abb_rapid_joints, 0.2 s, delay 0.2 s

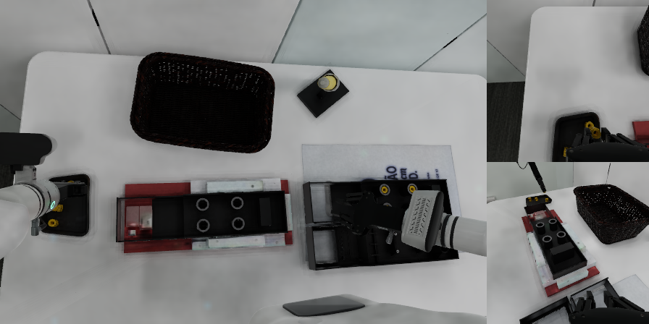R joints 11 67 -152 -115 -124 -15 161, 216 -101 109, 28 65 -71, 92 -39 0, 15. L joints -10 -50 -41 -90 -80 33 168, 276 447 74, 27 -1 -96, -3 -100 0, 15. Camera 148 208 858, 22 -14 -97, -4 -99 14
T_ROB_R: MoveAbsJ [11.4,66.6,-152.3,-115.3,-124.3,-14.8,160.8], vmax, fine, tool0;
T_ROB_R: g_MoveTo 15.3;
T_ROB_L: MoveAbsJ [-10.1,-50.0,-41.3,-89.7,-79.7,32.6,167.6], vmax, fine, tool0;
T_ROB_L: g_MoveTo 14.7;

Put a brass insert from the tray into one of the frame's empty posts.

T_ROB_R: g_MoveTo 16.3;
T_ROB_L: MoveAbsJ [-10.8,-44.3,-42.0,-99.8,-81.8,33.8,176.2], vmax, fine, tool0;
T_ROB_L: g_MoveTo 0.0;
